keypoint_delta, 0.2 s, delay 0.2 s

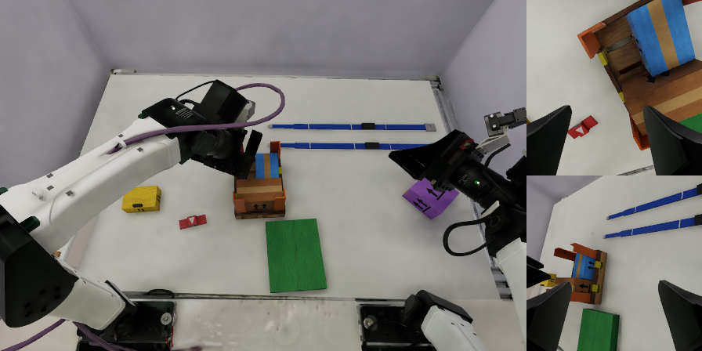R 294 490 286, -46 29 84, 74 65 18, 91. L -83 559 313, 18 90 41, 92 -1 -39, 75. Camera 706, -1 89 45, 100 1 0

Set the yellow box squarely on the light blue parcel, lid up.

R500500500497497499503503501 L341494492514501403589499507
